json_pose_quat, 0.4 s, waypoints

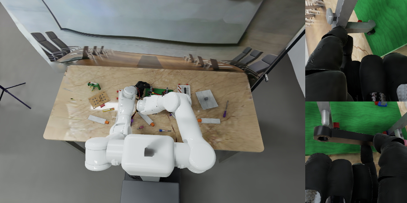R 481 -30 52, 64 -71 -29, 6 -33 94, 12, tips 13 -134 184, 14 -155 183, -3 -130 114, 11 -124 105, 25 -126 96. L 626 36 87, 27 -96 -3, 62 19 -76, 0, tips 0 152 192, -7 147 178, -25 138 99, -4 131 97, 12 130 94. Camera -166 -34 1308, 47 3 -88, 5 -100 -1
{"right": {"position": [0.481, -0.030, 0.052], "rotation": [0.535, 0.772, 0.223, 0.263], "gripper": 0.012, "thumb": [0.013, -0.134, 0.184], "index": [0.014, -0.155, 0.183], "middle": [-0.003, -0.130, 0.114], "ring": [0.011, -0.124, 0.105], "little": [0.025, -0.126, 0.096]}, "left": {"position": [0.626, 0.036, 0.087], "rotation": [0.327, 0.156, 0.700, -0.616], "gripper": 0.000, "thumb": [0.000, 0.152, 0.192], "index": [-0.007, 0.147, 0.178], "middle": [-0.025, 0.138, 0.099], "ring": [-0.004, 0.131, 0.097], "little": [0.012, 0.130, 0.094]}}

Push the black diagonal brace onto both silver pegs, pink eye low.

{"right": {"position": [0.487, -0.031, 0.052], "rotation": [0.536, 0.770, 0.223, 0.263], "gripper": 0.000, "thumb": [0.012, -0.133, 0.184], "little": [0.025, -0.127, 0.096]}, "left": {"rotation": [0.327, 0.156, 0.702, -0.614], "thumb": [-0.001, 0.152, 0.192]}}
